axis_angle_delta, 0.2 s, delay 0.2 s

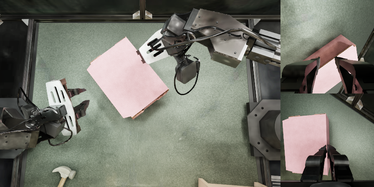R 232 -25 174, 18 31 -93, 59 -79 -14, 0. L 93 176 126, 47 -20 -86, 87 21 44, 26. Camera -1 2 712, 18 1 -98, 1 -100 0

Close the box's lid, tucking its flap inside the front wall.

right position: 3.0 -4.6 3.6; rotation: 0.73 -0.67 -0.13 0.8
left position: 0.0 -0.5 -0.7; rotation: -0.01 -0.70 -0.71 12.9; gripper: 2.6
